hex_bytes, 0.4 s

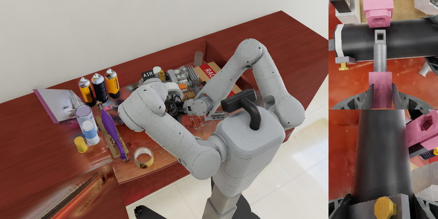R -17 1086 914, -77 54 33, -20 -70 68, 48. L -62 1027 838, -8 95 31, 97 1 23, 20. Camera 1178, 0 76 65, 100 0 0

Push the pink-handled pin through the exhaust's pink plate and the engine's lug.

800800800800800800F0F7EC81183083F7DA765FFF
